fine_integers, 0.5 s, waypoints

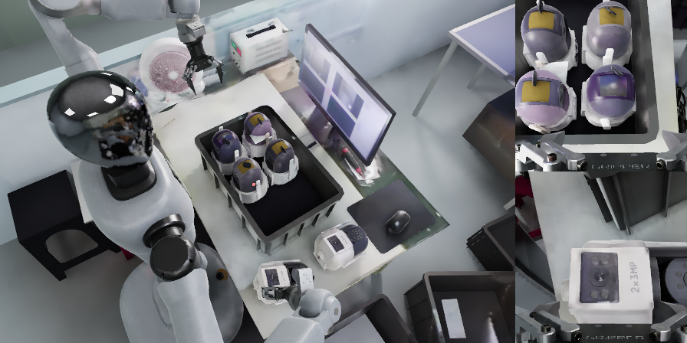R 238 -298 130, -6 51 -86, 92 -30 -25, 102. L 334 342 408, 2 -37 -93, -100 -5 0, 101. Camera 32 -534 1346, 26 45 -85, 87 -49 0
23845,-29840,12983,-21847,-14826,-3334,10180,33419,34171,40797,20611,-19701,4053,10144

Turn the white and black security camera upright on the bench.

23864,-29832,12862,-21865,-14809,-3247,5136,33409,34183,40781,20613,-19691,4056,10180
